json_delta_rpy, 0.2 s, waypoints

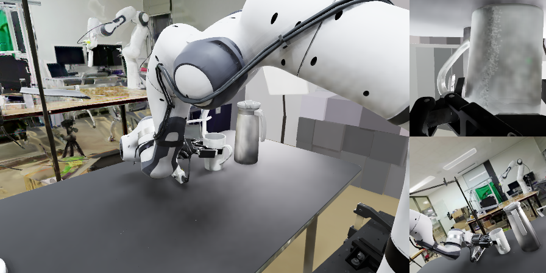R 659 -164 79, -12 -98 -18, 99 -12 -2, 88. Camera -27 411 420, 75 -58 -32, -61 -79 0

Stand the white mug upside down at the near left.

{"arm": {"position": {"x": -1.8, "y": -1.0, "z": 0.7}, "rotation": {"roll": 0.3, "pitch": -0.7, "yaw": -0.1}, "grip": 0.99}}
